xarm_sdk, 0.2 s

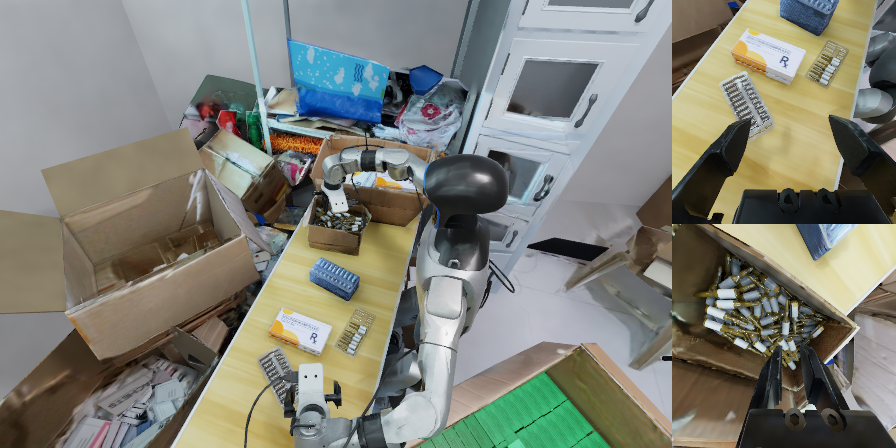R 349 -218 134, 8 7 -99, 80 59 11, 17. L 214 285 115, 24 -68 -69, -94 -35 2, 82. Camera 92 515 920, 21 -65 -74, -95 -31 0
right.set_servo_cartesian([349.1, -217.6, 134.3, 173.8, -0.8, 126.2])
right.set_gripper_position(172)
left.set_servo_cartesian([214.0, 285.3, 114.6, 178.3, -46.2, -68.1])
left.set_gripper_position(845)

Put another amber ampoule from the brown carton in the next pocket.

right.set_servo_cartesian([348.2, -217.9, 128.3, 173.7, -0.7, 126.1])
right.set_gripper_position(182)
left.set_servo_cartesian([213.9, 285.3, 114.4, 178.3, -46.2, -68.0])
left.set_gripper_position(850)
